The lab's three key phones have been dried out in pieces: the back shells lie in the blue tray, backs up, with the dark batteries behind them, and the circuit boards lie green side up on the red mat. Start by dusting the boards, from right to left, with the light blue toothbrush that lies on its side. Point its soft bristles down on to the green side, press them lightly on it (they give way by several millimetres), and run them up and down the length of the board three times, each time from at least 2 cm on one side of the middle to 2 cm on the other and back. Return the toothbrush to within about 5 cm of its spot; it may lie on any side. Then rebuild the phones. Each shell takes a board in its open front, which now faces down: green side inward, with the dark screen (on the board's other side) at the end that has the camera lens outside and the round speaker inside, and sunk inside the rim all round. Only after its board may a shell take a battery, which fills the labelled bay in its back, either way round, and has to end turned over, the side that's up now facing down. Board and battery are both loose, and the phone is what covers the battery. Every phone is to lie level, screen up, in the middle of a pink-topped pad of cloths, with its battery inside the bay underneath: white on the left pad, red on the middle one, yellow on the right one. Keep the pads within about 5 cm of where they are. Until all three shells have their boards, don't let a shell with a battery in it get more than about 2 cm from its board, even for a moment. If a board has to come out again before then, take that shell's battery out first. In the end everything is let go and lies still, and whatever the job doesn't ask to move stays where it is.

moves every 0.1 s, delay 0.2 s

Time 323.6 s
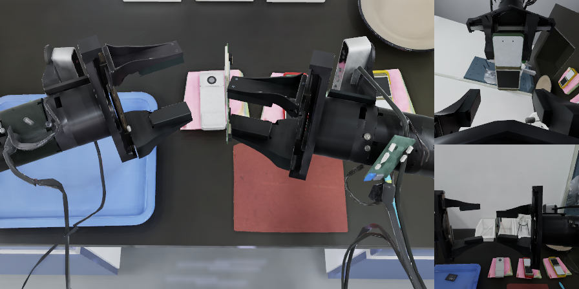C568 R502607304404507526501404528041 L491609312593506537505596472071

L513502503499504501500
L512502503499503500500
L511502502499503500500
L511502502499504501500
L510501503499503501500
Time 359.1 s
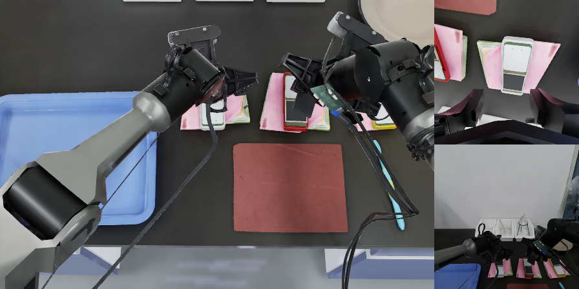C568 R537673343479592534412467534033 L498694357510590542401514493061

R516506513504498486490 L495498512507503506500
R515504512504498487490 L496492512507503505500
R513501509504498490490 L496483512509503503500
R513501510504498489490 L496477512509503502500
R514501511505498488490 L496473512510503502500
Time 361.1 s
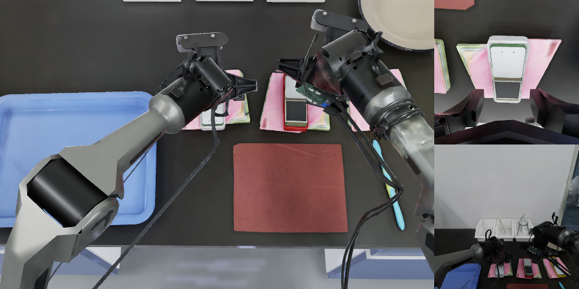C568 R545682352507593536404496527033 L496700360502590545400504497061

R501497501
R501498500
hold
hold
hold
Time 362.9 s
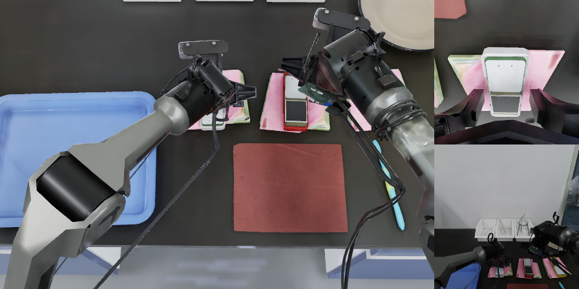C568 R545681353507592538404497526033 L496707359500591542400501496061

hold
L501499502
L501499502
L501499502
hold
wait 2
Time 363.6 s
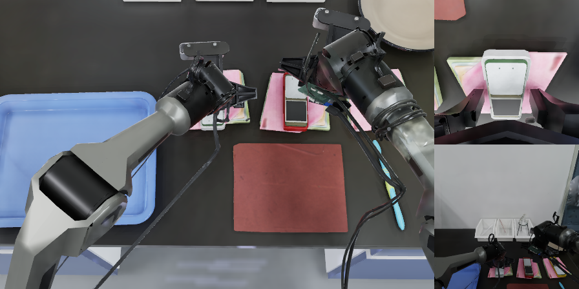C568 R545681353507592538404497526033 L496707359499591541400501496061

hold
hold
L500500500500500500460
L500500500500500500460
L500500500500500500460
L500500500500500500460
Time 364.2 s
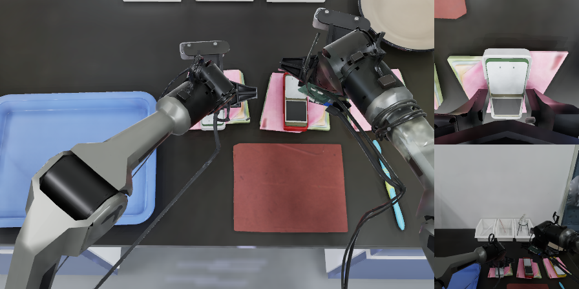C568 R545681353507592538404497526033 L496707360500591542400501496047

L500500500500500500460
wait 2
L497485501502500498490
L495470501504499497490
L493463502505499496490
L481463503505497496490
L467470504503494498490
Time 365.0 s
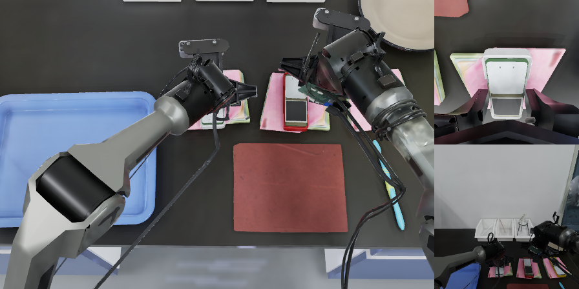C568 R545681353507592538404497526033 L496704360501590543400503496047

L462478505501493499490
L458483505501492499490
L456487503500492500490
L457490502499492500490
R486500506501497500490 L457491501499492500490
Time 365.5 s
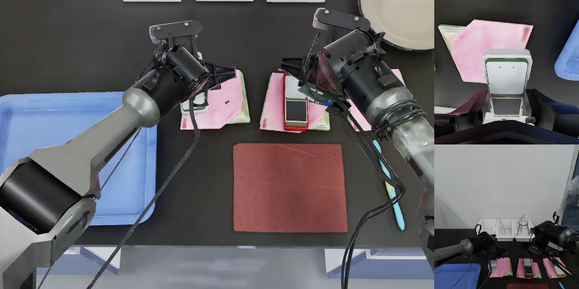C568 R545681353507592538404497526033 L485694362500588547401506489047

R472501511502495500490 L455493499499491500490
R464501514502493501490 L458495498498492500490
R458504514502492501490 L457496496498491501490
R457505513502492501490 L456496495498491501490
R459504512502493501490 L458498493498491500490
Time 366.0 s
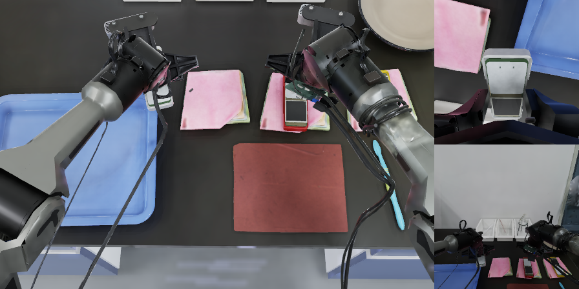C568 R538681355505592540402496521033 L468690363494589546403505477047

R457504510502492501490 L456498491497491501490
R455503509503492501490 L455499489497491501490
R458503507503493501490 L458500488497491501490
R457505506502493501490 L471501491498494500490
R456506505502493502490 L485503494498497500490
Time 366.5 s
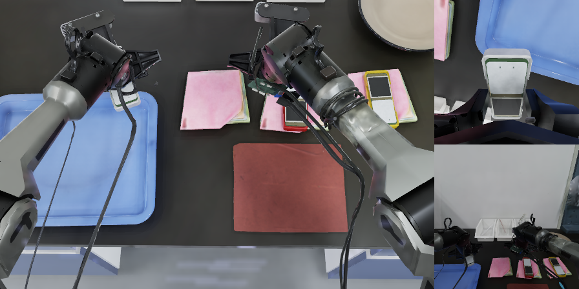C568 R522684360500591542401495511033 L452688361488589543407505465047

R459505504502493501490 L494504496
R460510501502493501490 L497504497
R461512500501493500490 L498504497
R464513500501494500490 L498504497
R474506501501496501490 L499503497
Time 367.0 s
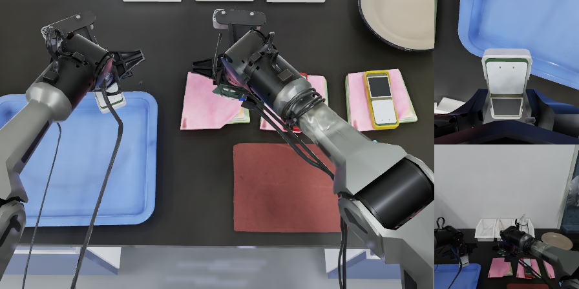C568 R507689361495591542400494501033 L446688360486590542408504461047

R485507500500498500490 L499502498
R492506501500499500490
R493507500500499499490
R493506500
R493503500500499500490
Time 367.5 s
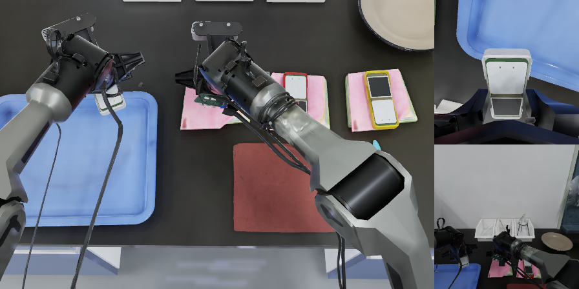C568 R500697361495592540400496497033 L446688359486590541408504461047

R493501501
R494499501
R494499501501499500490
R494499501
R494499500
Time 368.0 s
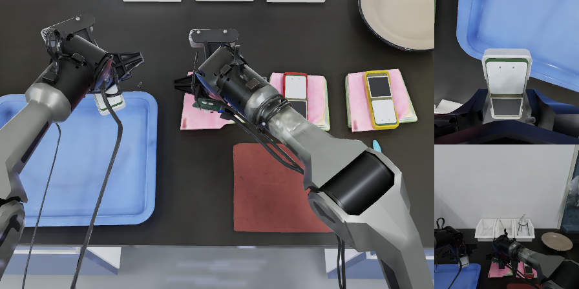C568 R499702361497593538400498497033 L446688359486590541408504461047

R495495500
R495492501
R495491501
R495491501
R496491501
R496492500
R498493500
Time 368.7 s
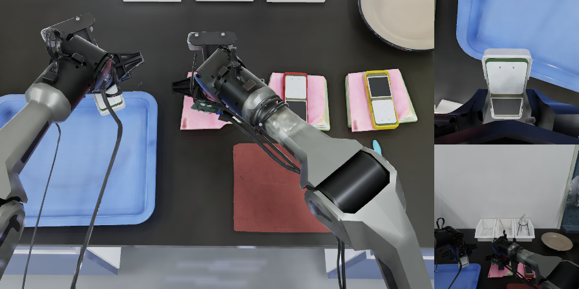C568 R498704361497593537400498496033 L446688359486590541408504461047

R499494501
R500495501
R500495501
R500496501
R500498500
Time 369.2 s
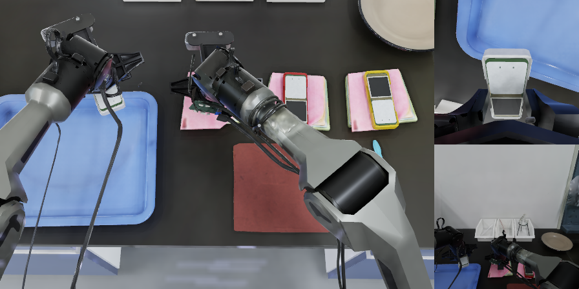C568 R498703361496592538400498495033 L446688359486590541408504461047

hold
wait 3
R501506499498500499490
R501509498497500498490
R501512497497500498490
R501515496497501498490
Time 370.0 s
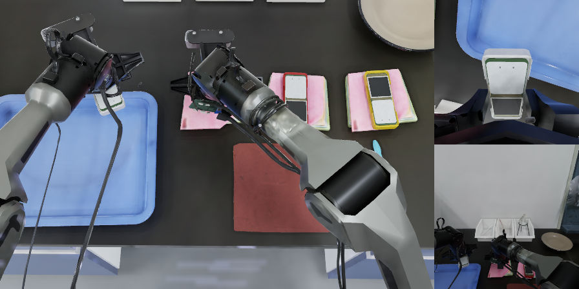C568 R497702361496592539400498495033 L446688359486590541408504461047

R501518496496501498490
R501519496496500497490
R501518496496500497490
R501515497497500498490
R501512497497500498490
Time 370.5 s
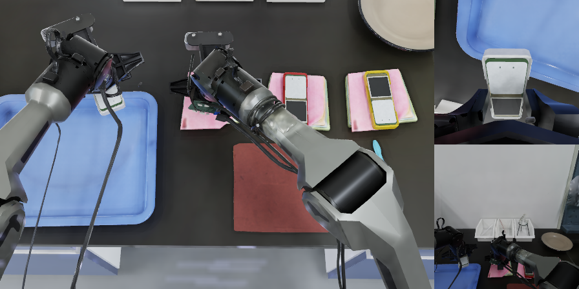C568 R497704361497593538400499496033 L446688359486590541408504461047

R501510497497500498490
R501509497
R501509497
R502508497
R502508496
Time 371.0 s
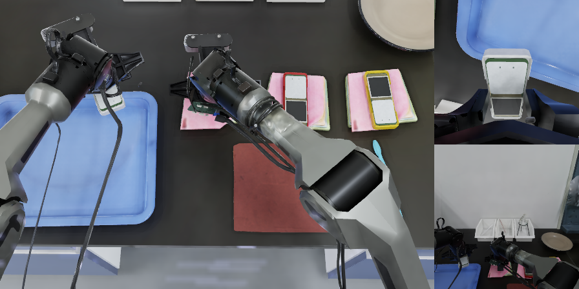C568 R497706361497593537400499496033 L446688359486590541408504461047

R501507496
R501505497
R500503498
hold
hold
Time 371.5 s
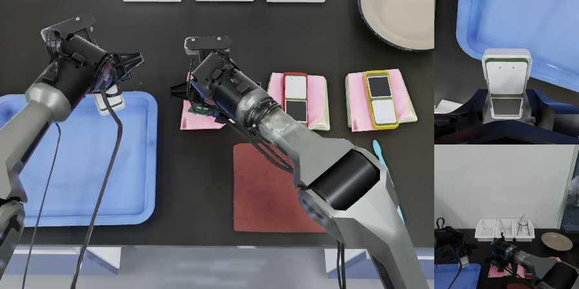C568 R498708360499594535400501496033 L446688359486590541408504461047

R500500500500500500522
R500500500500500500522
R500500500500500500519
hold
hold
hold
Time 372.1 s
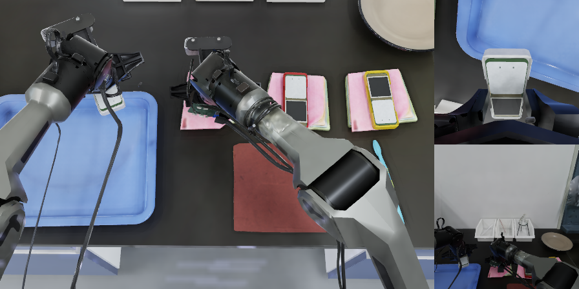C568 R498708360499594535400500496054 L446688359486590541408504461047

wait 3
R502485500502501502500
R503470501504501504500
R504457501506501505500
R504462502506501505500
R515467503505503504500
R526471504503505503500
R534469506503507503500
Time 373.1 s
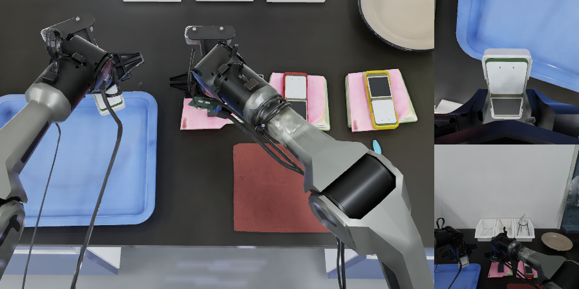C568 R498697360495592540400496496054 L446688359486590541408504461047

R527474507503506503500
R530477505503506502500
R534481502502506501500
R541481502502508501500
R532484503502506501500
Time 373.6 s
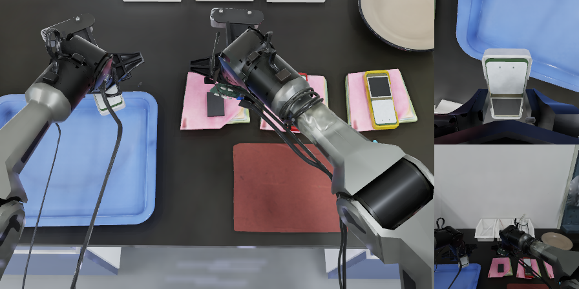C568 R508687361495590543400494503054 L446688359486590541408504461047

R533486502502507501500
R537487500501507501500
R543487499501509501500
R535490501501507501500
R534491498501507500500
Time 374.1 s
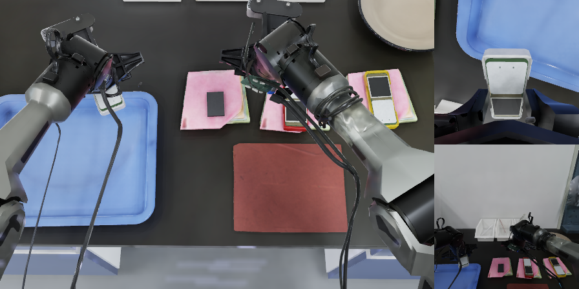C568 R522680360499590544401493511054 L446688359486590541408504461047

R536493495501507500500
R542492493500508500500
R534494497501507500500
R534495495501507500500
R536497491500508500500
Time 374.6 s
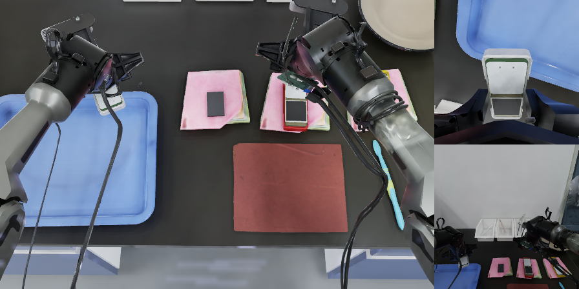C568 R537675358502589545403492521054 L446688359486590541408504461047

R542496489500509500500
R533498493500507500500
R532499491500507500500
R534501488500508500500
R540501484499509500500
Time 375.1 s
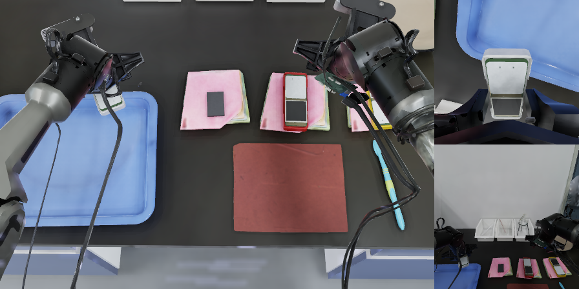C568 R550670354506589546405491531054 L446688359486590541408504461047

R531502489499507500500
R530504488499507500500
R531506484499508500500
R537506480499509500500
R529506486499508500500
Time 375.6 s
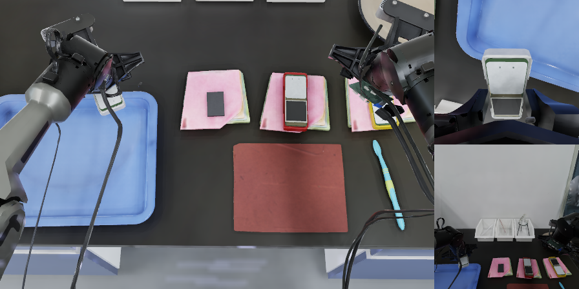C568 R563667347511588546409490540054 L446688359486590541408504461047

R528507485499508500500
R528510481498508500500
R533511476498510500500
R526511483498508500500
R515511493498505500500 L515501503500503500490
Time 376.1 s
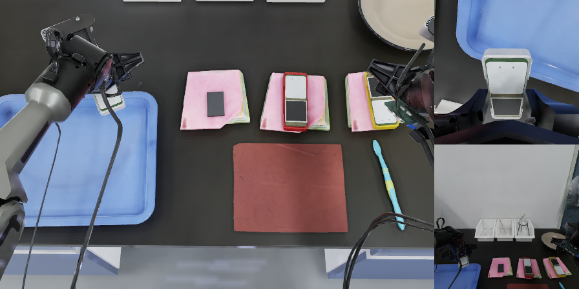C568 R575665337515588545414490550054 L446688359486590541408504461047

R507512501497502500500 L530502505500506500490
R503513503497501499500 L542502507500509500490
R503513504497501499500 L536503506500508500490
R502513504497501500500 L536504504499508500490
R502513504497501500500 L539505503499508499490
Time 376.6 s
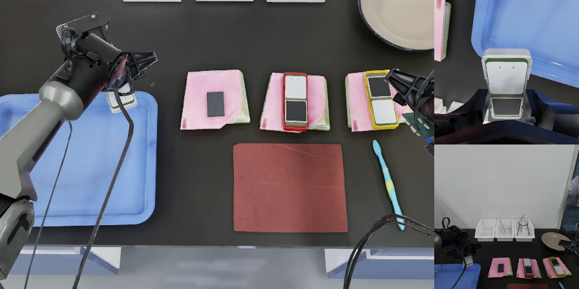C568 R580664333518587545416489554054 L453688360489590542406504466047

R502512504 L543505503500509499490
R501509504 L536504502500507499490
R501505504 L531503501500506500490
R501502503 L527502500500505500490
R501500502 L526501499500505500490
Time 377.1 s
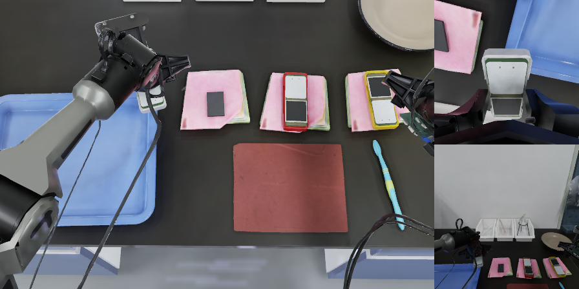C568 R580667333518589542417491555054 L467690361493590543403505476047

L523501499500504499490
L520501500500504499490
L517500500500503499490
L515500500
L514500499500503500490
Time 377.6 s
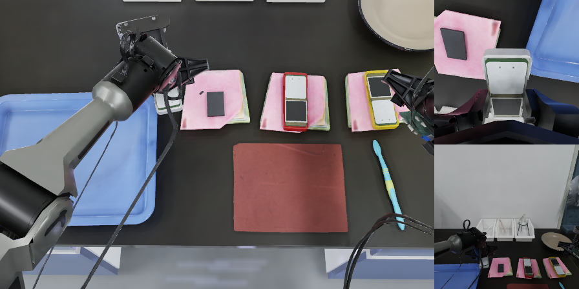C568 R581667334518589543417490555054 L475691361496590542402505480047

L514500499501503500490
L514499500501503500490
L511499500
L508498501
L506498501
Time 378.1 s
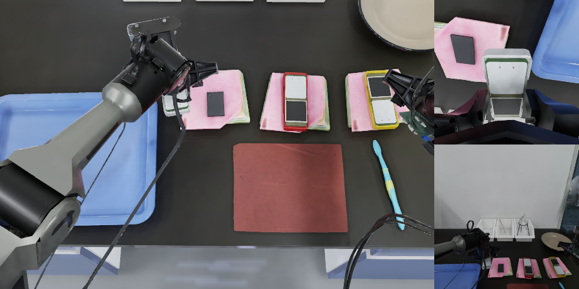C568 R581667334518589543417490555054 L479692360497591542402505483047

L505498501
L505498501
L504498501
L504498501
L502499500
hold
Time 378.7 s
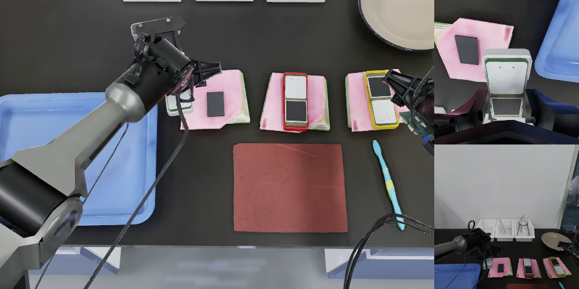C568 R581667334518589543417490555054 L480691360498590543401505484047

hold
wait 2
L514503501501503500490
L528505502502506499490
L537507502503507499490
L532505502503506499490
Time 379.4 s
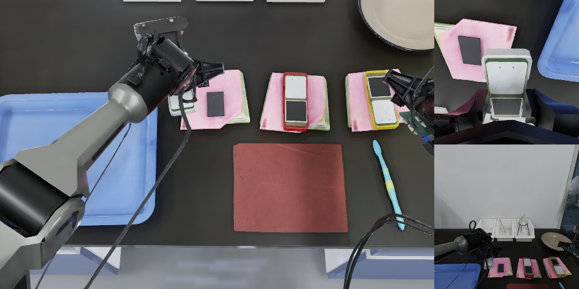C568 R581667334518589543417490555054 L482692360498590543401505486047

L524508503503505499490
L517509503502503499490
L514510504501502499490
L513508503501502499490
L511505503
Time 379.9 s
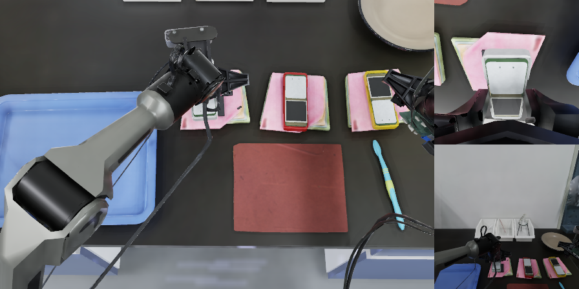C568 R581667334518589543417490555054 L493697360501590544400504494047

L510503503502502499490
L509502503
L509502503
L509502503502501499490
L508500503
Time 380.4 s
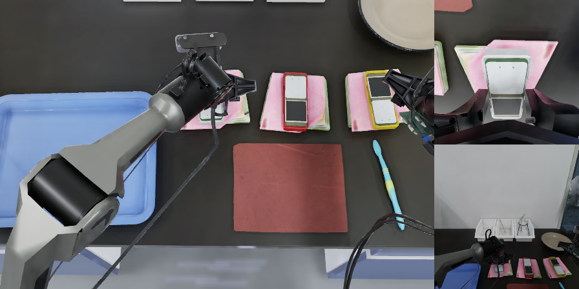C568 R581667334518589543417490555054 L496701359501590543400503496047

L505498503
L503496503
L503495503
L503495503
L502495503
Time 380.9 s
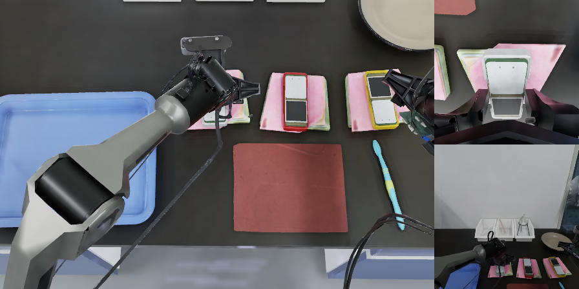C568 R581667334518589543417490555054 L497703359501590543400502497047

L502495502
L501496502
L501497501
L501497500
L500497500
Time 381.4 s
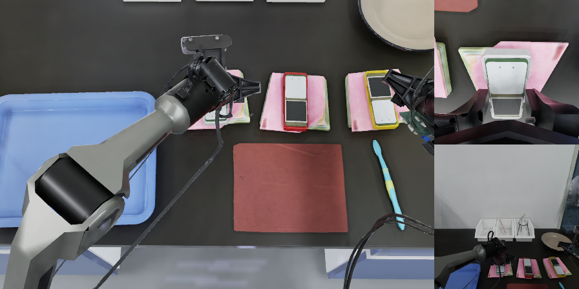C568 R581667334518589543417490555054 L498702360502590544400503497047

L500497500
L500497500
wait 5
L500505501499500501490
L500509503
L500510502
L498514501497499502490
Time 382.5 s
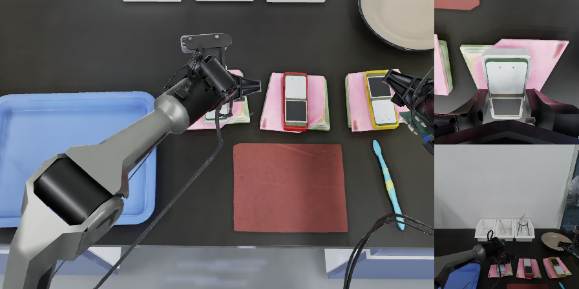C568 R581667334518589543417490555054 L498701360502589545400504497047

L498515501497499502490
L498513500497500502490
L497513499497500502490
L497512499497500502490
L497513499497499502490
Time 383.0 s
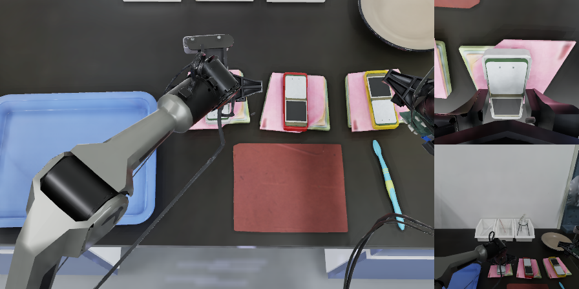C568 R581667334518589543417490555054 L499704361502590544400503497047

L497514499497499502490
L497512498497499502490
L497509498
L497508498
L496508498
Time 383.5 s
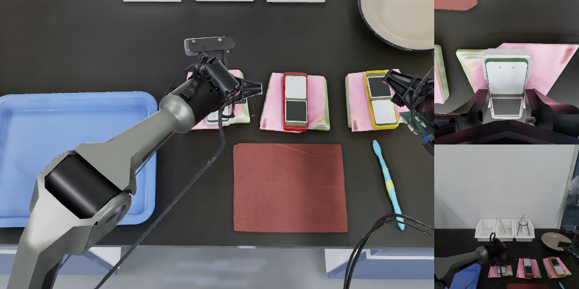C568 R581667334518589543417490555054 L499706361501590543400503497047

L496508498
L496508498
L497507498
L497506498
L498505499
L499504499
L499503499
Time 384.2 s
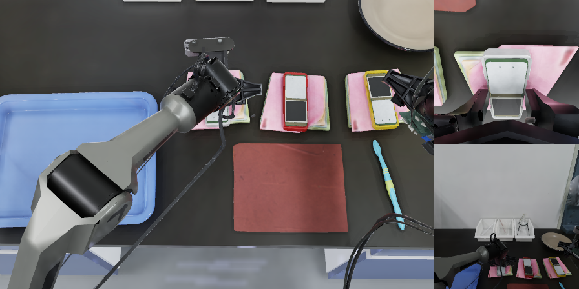C568 R581667334518589543417490555054 L498707361500591542400502496047

L499503499
L499503499
L500502499
L500502499
L500502499
L500502499
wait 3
L498501498
L496501496
L498501494
L499501493499501500490
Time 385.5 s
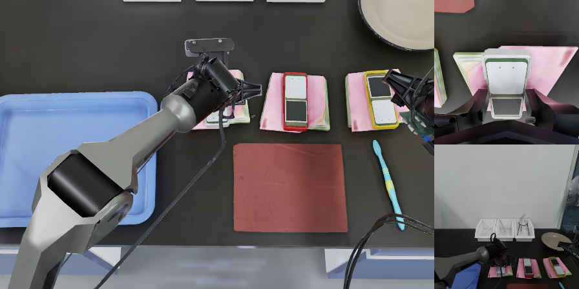C568 R581667334518589543417490555054 L498707361500591542400501497047

L501500495
L503499497
L503499499500500500490
L504499501
L503499503
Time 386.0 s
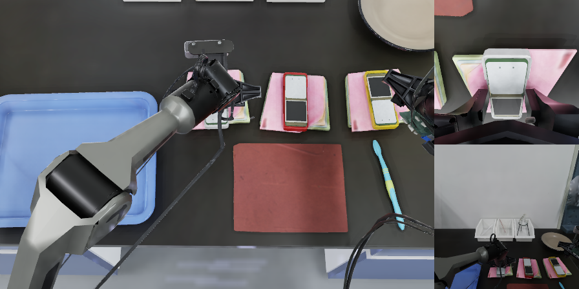C568 R581667334518589543417490555054 L498708360500591542400501497047

L502499505501500499490
L500499505
L498499505501499499490
L497499504
L495499503
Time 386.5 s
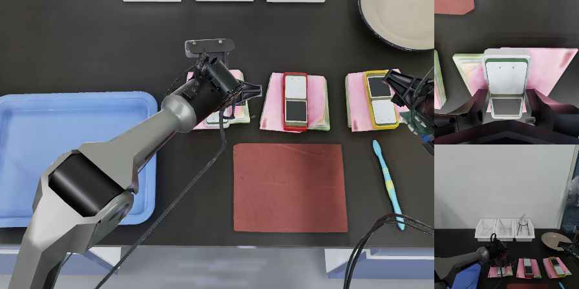C568 R581667334518589543417490555054 L498708361499591541400501496047

L494500500500499500490
L493500498
L495500497
L497500496499500500490
L498500497
L499500499500500501490
hold
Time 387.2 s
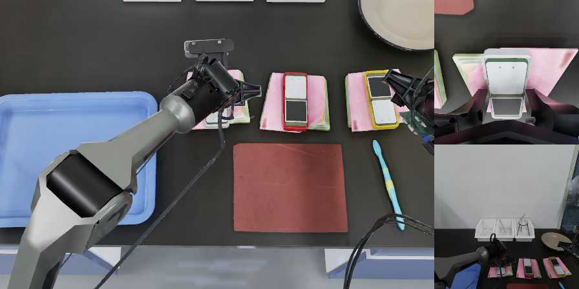C568 R581667334518589543417490555054 L498708361500591542400502497047

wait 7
L499500500500500500515
L499499500500500500515
L497476500503499497513
L496452500507499494500
L483438498509497493500
L471430499510496493500
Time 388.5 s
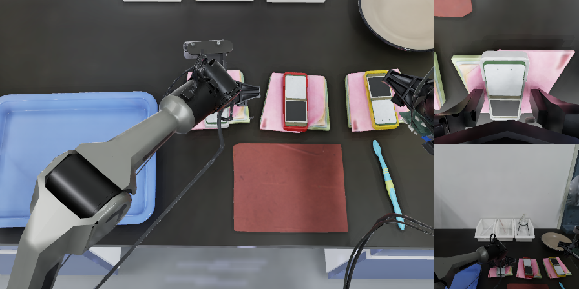C568 R581667334518589543417490555054 L497706359500591541400501496061

L464442498508494494500
L462456497506494496500
L464467495505495497500
L476477498504497498500
L476479497504497498500
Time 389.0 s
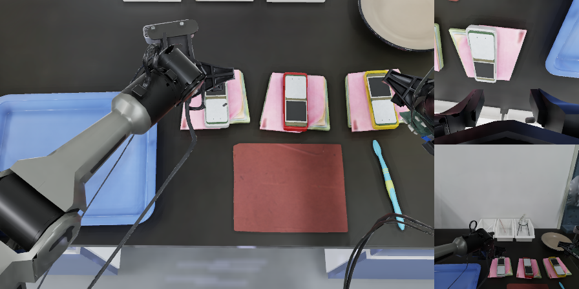C568 R581667334518589543417490555054 L484686357501588547401507489061

L472480495504496498500
L466480492503495498500
L475483496504497498500
L476485494503497498500
L473487490503497499500
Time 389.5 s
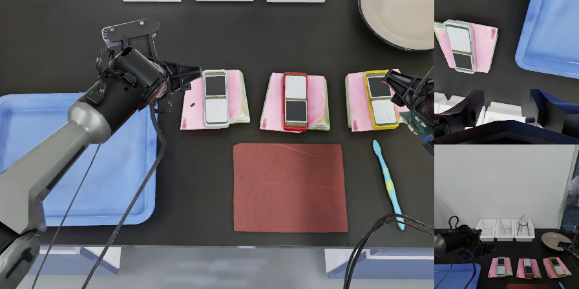C568 R581667334518589543417490555054 L471679352498588548402508481061

L470487488503496499500
L477489493503497499500
L481492494503498499500
L484494495503498499500
L485496495
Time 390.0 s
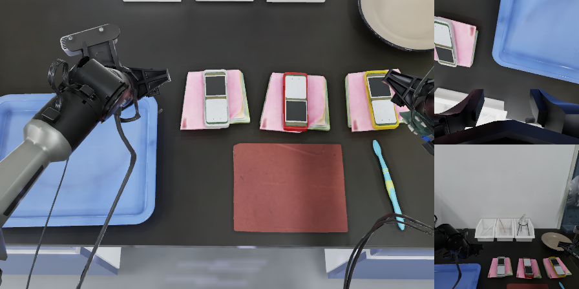C568 R581667334518589543417490555054 L459675346495587549404509475061

L489496498502499499500
L492497500
L494498502502500499500
L495499502
L496499502502500499500
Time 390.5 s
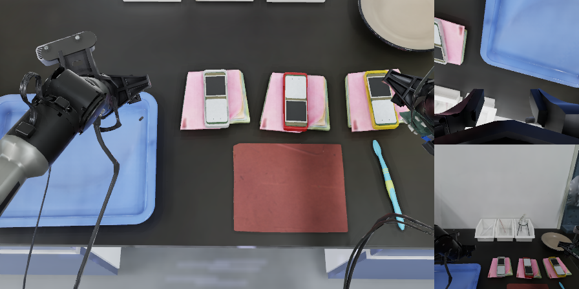C568 R581667334518589543417490555054 L453673342493587549405509471061

L497499502
L497500502502500499500
L499500504
L501501506
L503501508
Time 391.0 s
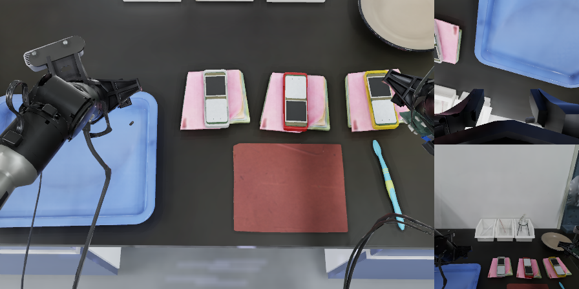C568 R581667334518589543417490555054 L449672340492587549405510469061

L503501508
L504501508
L504501508
L504501508
L503501507
L503501505
L502500503
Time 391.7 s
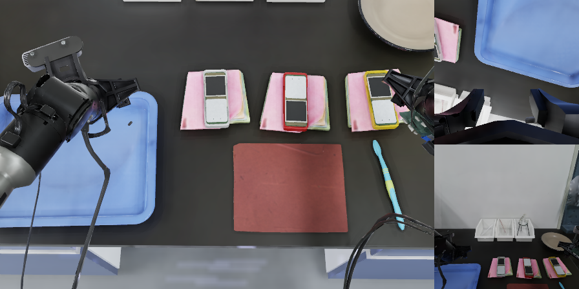C568 R581667334518589543417490555054 L449672340493586550406510469061

L501499502
hold
hold
hold
hold
